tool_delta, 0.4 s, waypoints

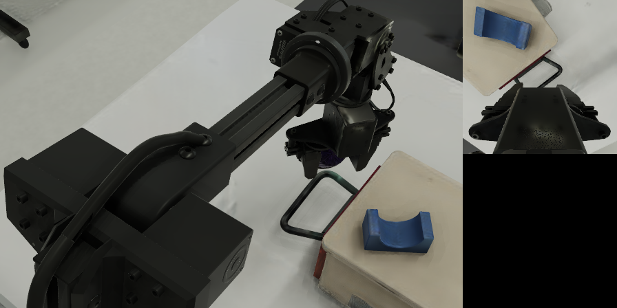R 99 464 356, 1 100 1, -97 1 -24, 39. Camera 619, 0 79 61, 100 0 0

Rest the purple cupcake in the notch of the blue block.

R543482474500498516493
